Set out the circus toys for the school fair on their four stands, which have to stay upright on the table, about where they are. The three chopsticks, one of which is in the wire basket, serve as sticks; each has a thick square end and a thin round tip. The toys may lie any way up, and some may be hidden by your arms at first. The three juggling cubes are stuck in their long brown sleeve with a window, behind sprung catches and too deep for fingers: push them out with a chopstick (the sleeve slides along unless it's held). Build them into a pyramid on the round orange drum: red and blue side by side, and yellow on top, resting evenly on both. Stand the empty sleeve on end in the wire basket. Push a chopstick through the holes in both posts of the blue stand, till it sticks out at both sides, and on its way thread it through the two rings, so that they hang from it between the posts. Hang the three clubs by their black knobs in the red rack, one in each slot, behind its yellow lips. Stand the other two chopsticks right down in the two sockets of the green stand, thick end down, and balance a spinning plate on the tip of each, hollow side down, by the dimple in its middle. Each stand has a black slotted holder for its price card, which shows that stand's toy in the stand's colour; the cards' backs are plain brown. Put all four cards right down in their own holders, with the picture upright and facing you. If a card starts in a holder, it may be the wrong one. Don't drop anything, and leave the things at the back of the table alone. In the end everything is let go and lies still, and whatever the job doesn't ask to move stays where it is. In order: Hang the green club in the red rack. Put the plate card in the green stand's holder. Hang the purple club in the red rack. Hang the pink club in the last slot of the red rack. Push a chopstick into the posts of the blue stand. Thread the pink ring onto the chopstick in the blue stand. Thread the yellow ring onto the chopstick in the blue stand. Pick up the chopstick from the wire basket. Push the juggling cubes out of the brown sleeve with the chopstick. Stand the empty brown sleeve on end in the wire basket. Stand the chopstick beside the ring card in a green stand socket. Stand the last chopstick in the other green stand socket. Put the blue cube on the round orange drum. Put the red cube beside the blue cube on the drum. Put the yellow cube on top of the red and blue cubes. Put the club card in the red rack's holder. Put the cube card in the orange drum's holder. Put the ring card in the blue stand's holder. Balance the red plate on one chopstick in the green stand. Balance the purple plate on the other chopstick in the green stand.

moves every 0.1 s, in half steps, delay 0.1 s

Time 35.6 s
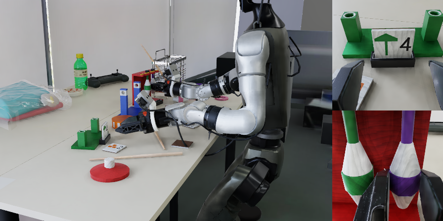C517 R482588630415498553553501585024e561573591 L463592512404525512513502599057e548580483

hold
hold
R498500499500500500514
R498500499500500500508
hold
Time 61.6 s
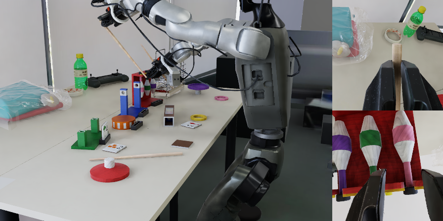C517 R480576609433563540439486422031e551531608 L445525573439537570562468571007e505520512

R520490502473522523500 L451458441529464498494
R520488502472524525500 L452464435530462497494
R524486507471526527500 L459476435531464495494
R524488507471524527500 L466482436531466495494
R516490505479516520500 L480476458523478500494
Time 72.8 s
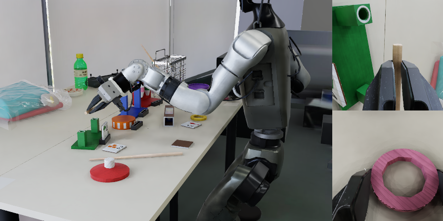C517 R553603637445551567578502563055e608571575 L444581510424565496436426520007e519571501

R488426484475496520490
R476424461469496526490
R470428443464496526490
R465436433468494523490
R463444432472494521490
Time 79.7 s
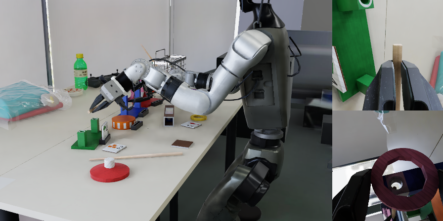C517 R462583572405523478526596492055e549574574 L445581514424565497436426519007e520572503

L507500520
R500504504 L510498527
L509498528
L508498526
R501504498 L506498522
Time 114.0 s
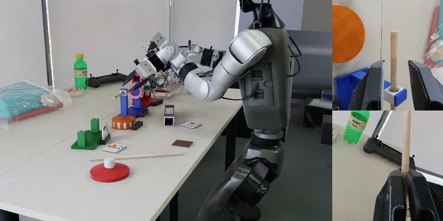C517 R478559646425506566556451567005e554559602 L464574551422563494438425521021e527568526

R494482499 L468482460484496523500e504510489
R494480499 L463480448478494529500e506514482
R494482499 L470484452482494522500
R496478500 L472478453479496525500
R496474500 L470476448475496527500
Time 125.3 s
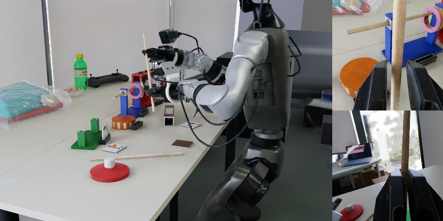C517 R479544546427475437432518571005e554574584 L484574545432519571572498570012e530562468

L500498500500500500493
L500498500500500500493
L500498500500500500493
R500500500502498501514
R500500500502498501514
R500500500500500500509
hold
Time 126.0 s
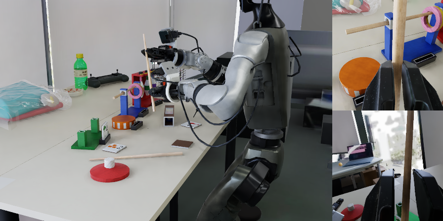C517 R480543546428475436431517571017e554573584 L484574545432519571572498569007e530562468

hold
hold
hold
R502500501500500500535 L475490488505498499494
R500500500500500500535 L450478475509496496494
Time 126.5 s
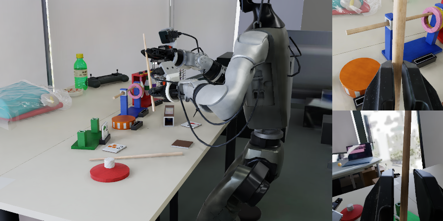C517 R479544546427475436432517571025e554573584 L484574545432519571572498569007e530562467

R500500500500500500520 L450480475509496496494
L466474459506496497494
L480468442
L483460430
L489466459506500501494
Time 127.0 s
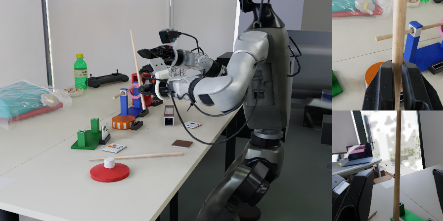C517 R479544546427475436432517571052e554574584 L477570535431519570570495571007e531554462

R517506515 L505468459505500503494
R534512529 L526472448
R546512536 L535468435500500504494
R531502523 L520460465506502510494
R507486536500510504500 L512456479505504512494
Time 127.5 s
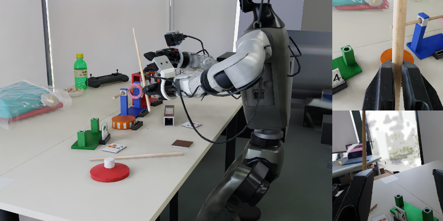C517 R485547551426476437433518572052e559575586 L482567522432522569570495571007e538540455

R487474557501522505500 L515466474501502510494
R484476563502524504500 L519478472496502507494e536472491
R485472565501526503500 L503468488503502511494e525494493
R485466570500530504500 L495478497501502510494
R485466570500530504500 L497498498
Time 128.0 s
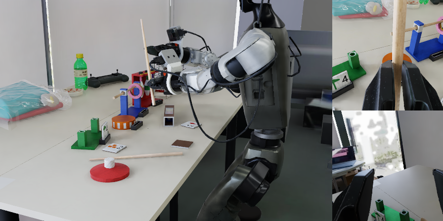C517 R483542562418474449444517581052e561574589 L485562518432518571572497570007e543533454

R488466572501530503500 L498502496
R492466577499532502500 L499504495
R495466576498530503500 L499504495
R501468577498530503500 L499504495
R505468579496532502500 L496504495
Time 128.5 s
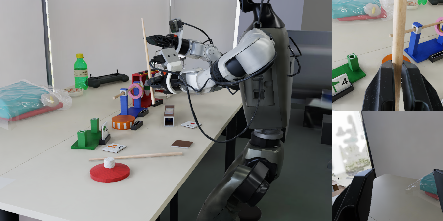C517 R481536578409472469464517592052e560573592 L485561518432518571572498569007e543533454

R508468578496532502500 L498502496
R512468579495530504500
R517468582494530503500
R518468580494530503500
R524472579494530503500
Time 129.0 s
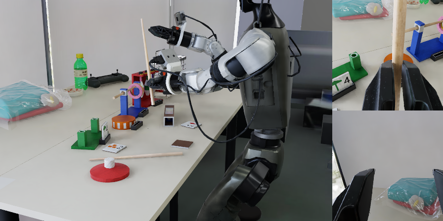C517 R483530596405470493486521597052e561571594 L485562518432518571572498570007e543533454

R526474578492530502500
R530474580492530502500
R532480581491530499500
R534480580490528501500
R536480577490528501500
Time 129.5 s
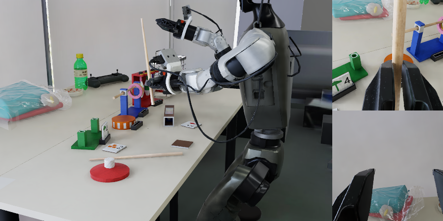C517 R489525613406469517508528596052e562570596 L485562518432518571572498570007e543533454

R539482576487528502500
R541488577487528499500
R542490575487528499500
R545494575486528501500
R547498574484528500500
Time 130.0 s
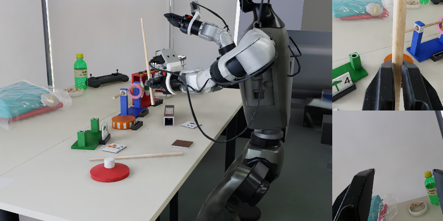C517 R498522629412472539528537589052e563568599 L485562518432518571572498570007e543533454

R546500568484526500500
R546504568483526497500
R549508568482526499500
R547508562482524499500
R548514560480524498500
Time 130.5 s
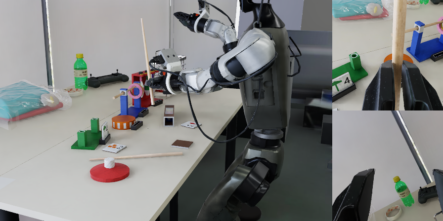C517 R508523644423478560544548575052e564567600 L485562518432518571572498570007e543533454

R550518561479524497500
R543516553482522499500
R544522551480522498500
R549528551476524498500
R540524542479518497500
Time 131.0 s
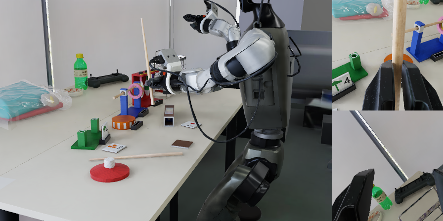C517 R519528657435490576557559557052e565566601 L485562518432518571572498570007e543533454

R540530539479518497500
R543538541474520497500 Le494492503
R533530531479516497500 Le494492503
R531538527475516495500
R535548527471518495500 L497498498
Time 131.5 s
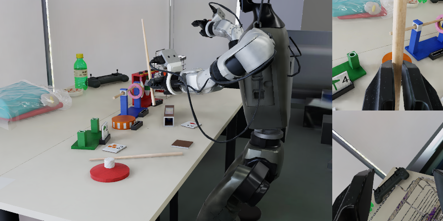C517 R529536665447506585565567535052e565565602 L485562518432519571572498569007e543532454

R525536521480514495500
R522544518477512496500
R523556516469514494500
R523574511460516493500
R517578503460514493500
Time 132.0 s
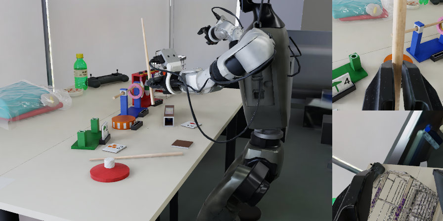C517 R536548669460527587570571510052e564565602 L485562518432518571572498570007e542532454

R508580493458512492500
R504578486458510492500
R497548489474504494500
R493548484474502494500
R488556477470502492500
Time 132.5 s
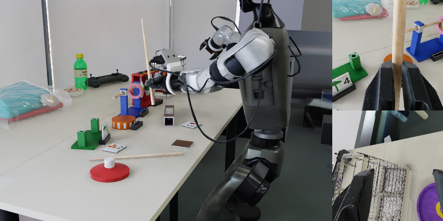C517 R538564667469554579572567483052e560566600 L485562518432518571572498569007e542532454

R487544479476502493500
R483544474476500493500
R480550467472500493500
R479542472474498494500
R477540468475498492500
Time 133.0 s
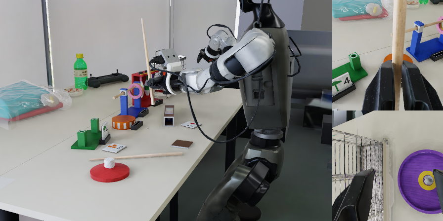C517 R536577661473572564574558466052e557566597 L485562518432518571572498569007e542532454

R470542460472496493500
R472538461476496493500
R471534458475494492500
R465536452473492491500e464488482
R464532454475492492500e463486483
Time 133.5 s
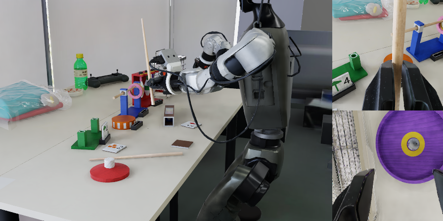C517 R530587651474585546576547456052e552566594 L485562518432518571572498569007e542532454

R471532451475490488500
R470532448475490488500
R470530448477488489500
R473526447478486487500
R464520442477484489500
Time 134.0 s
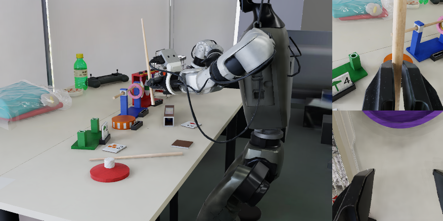C517 R522594638475594524580534451052e542562589 L485562518432518571572498569007e542532454

R464518442478484487500
R467514441479482488500
R462508438478480490500
R464504442480480491500
R465502440480478491500
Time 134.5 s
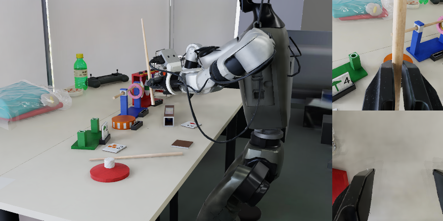C517 R514598624478598501587520454052e535555584 L485562518432518571572498569007e542532454

R464498435482474492500
R466494439483476493500 Le494492503
R469490438483474493500 Le494492503
R468484435483472493500
R472484440485472494500 L498496499
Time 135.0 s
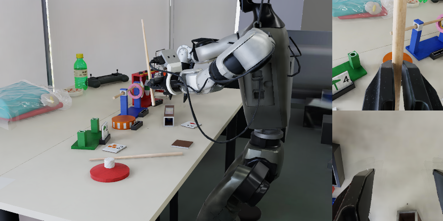C517 R507599608484597480593509465052e531549581 L485562518432519571572498569007e542531454

R475480439487470495500
R477474440489470496500
R479472444489472496500
R486482469495480497500
R490482478498482499500
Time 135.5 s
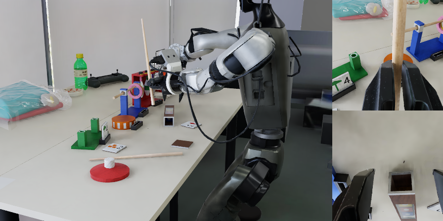C517 R503595594492593464598501480052e528542578 L485562518432518571572498570007e542531454

R489478482500484500500
R490474481500482500500
R493478484502484501500
R492480491503486502500
R491482495503488502500
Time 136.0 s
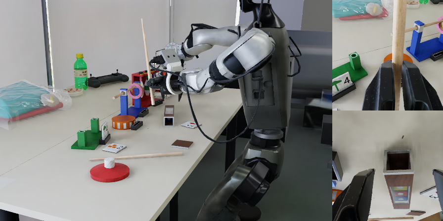C517 R502593588496591458599499489052e528538577 L485562518432518571572498570007e542531454

R491482495503488502500
R489482496503488502500e500472504
R490482497505488503500e499470506
R493486500506490501500
R495490504506492501500
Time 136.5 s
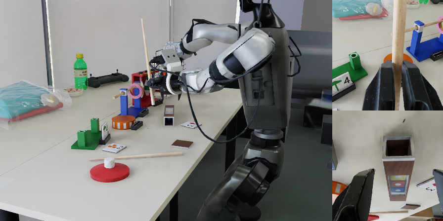C517 R502591584499589455600498494052e527535578 L485562518432518571572498570007e542531454

R493488512507496504500
R490488513509496505500
R490488513509496505500
R490488513509496505500
R493490512507496504500
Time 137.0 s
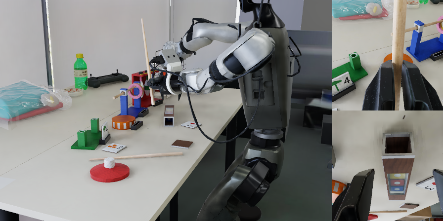C517 R502591584499590456600498495052e527534577 L485562518432518571572498570007e542531454

R496494507
R498496503
hold
hold
hold
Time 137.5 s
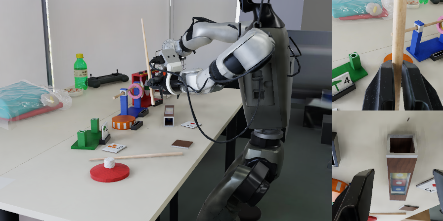C517 R501590585499591458600500496052e527534577 L485562518432518571572498570007e542531454

hold
R500520493
R499534486
R500540484499498497500
R501536487
R500528488
R500524488
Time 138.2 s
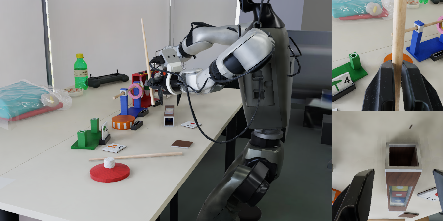C517 R501596583500591458600499498052e527538577 L485562518432518571572498570007e542531454

R499520490
R501518491
R501518491
R502518492
R502520492
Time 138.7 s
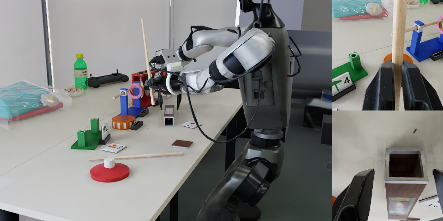C517 R501600581500591458600499498052e527540576 L485562518432518571572498570007e542531454

R501514494
R500508496
R499504497
R501504498
R501504498
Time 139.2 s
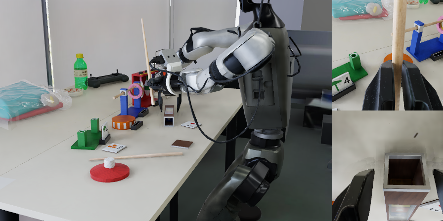C517 R501601580500591458600499498052e528541575 L485562518432518571572498570007e542531454

R501504498
hold
R501502498500502500472
R501500498500502500472
R500500500500500500484
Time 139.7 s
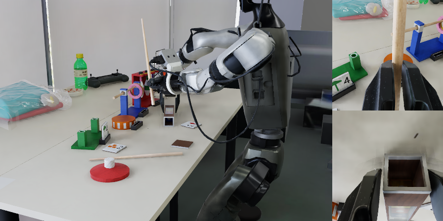C517 R501602580500591458600499497036e528542575 L485562518432518571572498570007e542531454

R500500500500500500492
R499498502500500500492
R501500503500500500492
R500500500
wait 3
L496508507500486500494
L491518511499470502494
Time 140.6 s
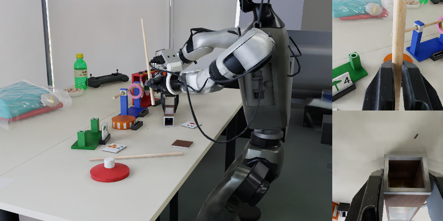C517 R501602580500591458600499497032e528542575 L484562518431518570571498571007e541533455

L493538517498460499494
L495566516497456494494
L502582520491458488494
L503572523486460492494
L504546514477480491494
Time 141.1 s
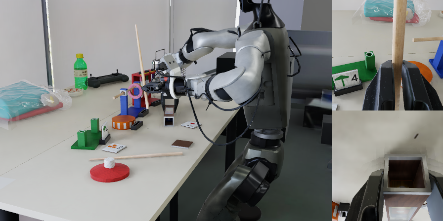C517 R501602580500591458600499497032e528542575 L480567522412515545545496589007e537550458

L504526505470502487494
L501516494465518480494
L496508495469524477494
L491506492471526478494
L490508490472526477494
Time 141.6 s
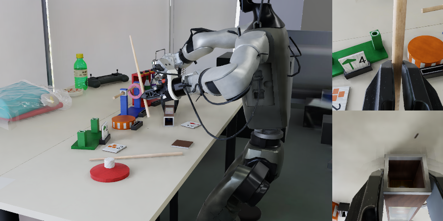C517 R501602580500591458600499497032e528542575 L480573522416535543549512587007e532546459

L487512483471526478494
L488514481471526478494
L491518476471524478494
L493520473469524477494
L498524468468524479494
